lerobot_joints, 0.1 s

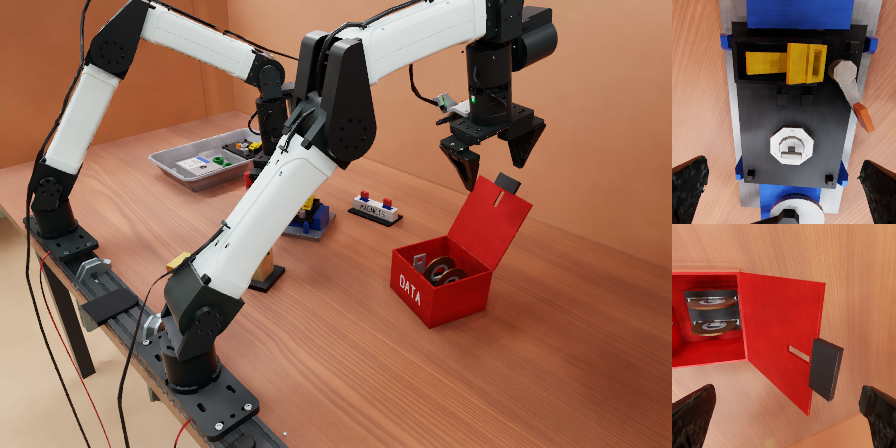R joints -13 134 148 -90 2 -85, 472 -363 219, 22 -8 -97, 92 -31 24, 91. L joints -30 124 98 -60 0 34, 379 43 76, 7 -3 -100, -88 -47 -4, 90. Camera -183 -695 521, 60 62 -50, 72 -70 0
{"right_j1.pos": -12.6, "right_j2.pos": 134.4, "right_j3.pos": 147.9, "right_j4.pos": -89.8, "right_j5.pos": 1.6, "right_j6.pos": -84.7, "right_grip.pos": 100, "left_j1.pos": -29.7, "left_j2.pos": 123.8, "left_j3.pos": 97.6, "left_j4.pos": -59.7, "left_j5.pos": 0.1, "left_j6.pos": 33.6, "left_grip.pos": 99}

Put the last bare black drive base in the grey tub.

{"right_j1.pos": -13.0, "right_j2.pos": 135.6, "right_j3.pos": 148.6, "right_j4.pos": -89.5, "right_j5.pos": 0.8, "right_j6.pos": -84.6, "right_grip.pos": 100, "left_j1.pos": -29.7, "left_j2.pos": 123.8, "left_j3.pos": 97.6, "left_j4.pos": -59.7, "left_j5.pos": 0.1, "left_j6.pos": 33.6, "left_grip.pos": 100}
